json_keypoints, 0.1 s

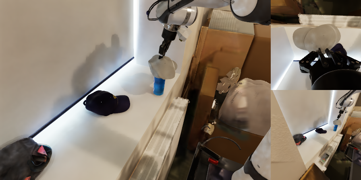R 533 -422 263, 21 0 -98, -1 100 0, 26. Camera 235 472 670, 38 -73 -57, -88 -47 0
{"arm": {"points": [508.3, -422.1, 380.1, 533.4, -444.5, 262.7, 533.0, -398.6, 262.8]}}

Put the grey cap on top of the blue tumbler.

{"arm": {"points": [508.4, -421.0, 384.1, 533.5, -430.2, 266.7, 533.2, -409.9, 266.8]}}
